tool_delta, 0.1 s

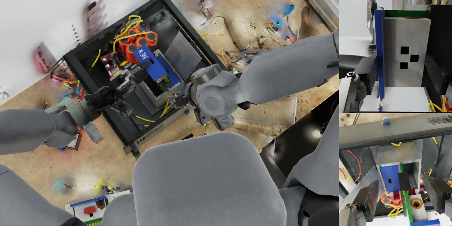R 31 1093 386, -25 91 34, -81 0 -58, 60. L -59 1084 452, 81 -1 59, 1 100 1, 55. Camera 1293, 0 96 28, 100 0 0

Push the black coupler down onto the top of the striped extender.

R500500500500500500501 L501505498499500500459
